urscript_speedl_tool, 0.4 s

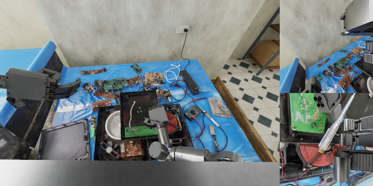R 97 792 402, 8 99 8, -37 10 -92, 10, tips -60 -80 124, -61 -97 122, -34 -106 113, -6 -90 64. L -377 409 389, -32 48 82, 94 7 32, 128, tips -62 48 147, -94 191 126, -73 218 120, -11 105 32. Base. Camera 889, -1 78 62, 100 1 0

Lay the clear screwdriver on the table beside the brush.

speedl(in_tool([0.000, -0.001, -0.004, 0.00, 0.00, 0.00]), a=5) # right
rq_move(236) # right
set_thumb([0.000, 0.000, 0.000]) # right
set_index([0.000, 0.000, 0.000]) # right
set_middle([0.000, 0.000, 0.000]) # right
set_ring([0.000, 0.000, 0.000]) # right
speedl(in_tool([-0.004, -0.001, 0.002, 0.00, -0.01, 0.00]), a=5) # left
rq_move(3) # left
set_thumb([0.000, 0.000, 0.000]) # left
set_index([0.000, 0.000, 0.000]) # left
set_middle([0.000, 0.000, 0.000]) # left
set_ring([0.000, 0.000, 0.000]) # left
set_base([0.000, 0.000, 0.000])
